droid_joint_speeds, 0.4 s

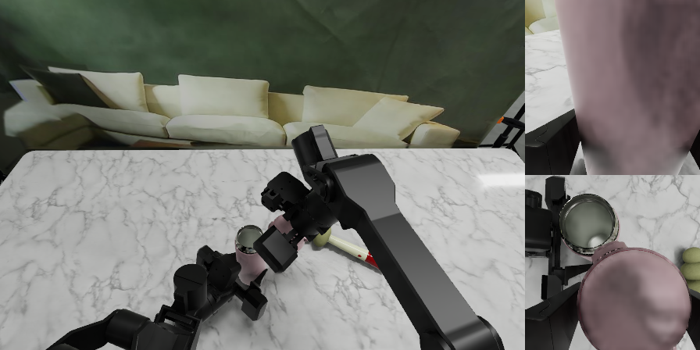R joints 18 108 110 -71 -12 -28, 399 -60 206, 27 30 -92, 74 -68 -1, 61. L joints -19 119 38 64 22 6, 420 11 46, 72 -64 -26, -66 -75 -1, 61. Camera 83 -12 707, 68 0 -73, 0 -100 0

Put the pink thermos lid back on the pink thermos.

[0.14, 0.10, 0.12, 0.01, 0.15, 0.36, 0.46, 0.00, 0.00, 0.00, 0.00, 0.00, 0.00, 0.46]
